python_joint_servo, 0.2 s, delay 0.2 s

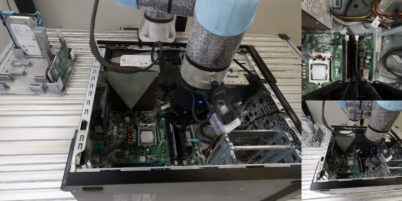R joints 74 -80 125 -135 -89 -15, 470 0 59, -1 0 -100, 5 100 0, 1. Camera 719 -130 462, -64 12 -76, 10 99 7
arm.servo_j([1.284, -1.401, 2.185, -2.358, -1.560, -0.256])
arm.gripper.move(0.001)

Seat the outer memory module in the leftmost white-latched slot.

arm.servo_j([1.284, -1.394, 2.190, -2.369, -1.561, -0.256])
arm.gripper.move(0.000)
